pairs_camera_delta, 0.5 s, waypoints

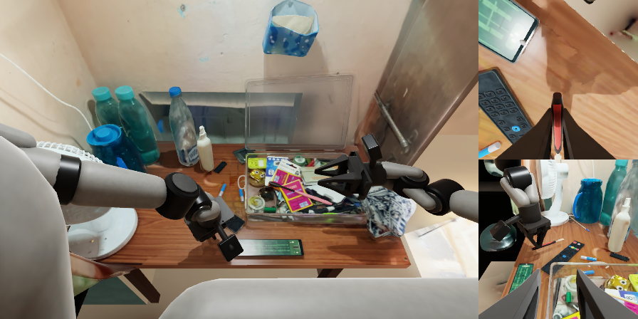R 194 41 560, -100 6 6, 0 -72 70, 32. L -74 187 619, -5 62 78, -81 43 -39, 9. Base. Camera 619, 0 -70 -72

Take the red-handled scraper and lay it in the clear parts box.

R: position x=+0 y=+0 z=+0 grip=+1 | L: position x=+72 y=-89 z=-93 rotation rx=-13.9 ry=+13.7 rz=-26.0 grip=-9 | base forward=+0 left=+0 turn_left=+0.0
